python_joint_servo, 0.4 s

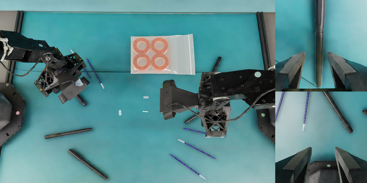R joints 3 -5 23 0 82 2, -15 -184 149, 1 -19 -98, 100 1 1, 30. L joints 29 -3 50 -11 41 87, 99 228 22, -10 -8 -99, -66 75 1, 30. Camera -167 7 801, 30 0 -95, 1 -100 0
right.servo_j([0.059, -0.079, 0.408, 0.008, 1.429, 0.027])
right.gripper.move(0.030)
left.servo_j([0.512, -0.044, 0.879, -0.198, 0.722, 1.510])
left.gripper.move(0.030)

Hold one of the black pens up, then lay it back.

right.gripper.move(0.029)
left.servo_j([0.509, -0.005, 0.892, -0.206, 0.684, 1.533])
left.gripper.move(0.028)
